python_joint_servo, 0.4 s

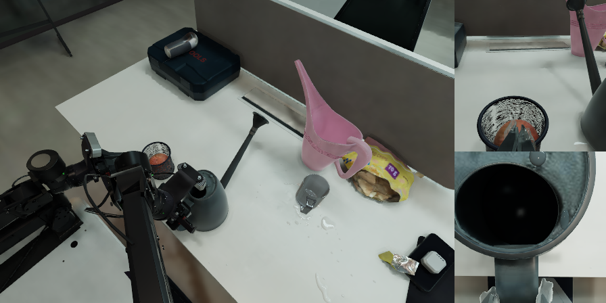R joints 65 110 103 -74 22 64, 228 31 152, 37 -2 -93, -1 -100 2, 27. L joints -3 1 4 -8 13 0, 237 253 157, 96 -26 -13, -26 -96 4, 0. Camera 134 -194 732, 43 36 -83, 66 -75 1
right.servo_j([1.140, 1.914, 1.801, -1.297, 0.376, 1.119])
right.gripper.move(0.027)
left.servo_j([-0.049, 0.012, 0.075, -0.147, 0.230, -0.005])
left.gripper.move(0.000)

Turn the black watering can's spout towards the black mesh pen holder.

right.servo_j([1.058, 1.769, 1.663, -1.186, 0.296, 0.751])
right.gripper.move(0.010)
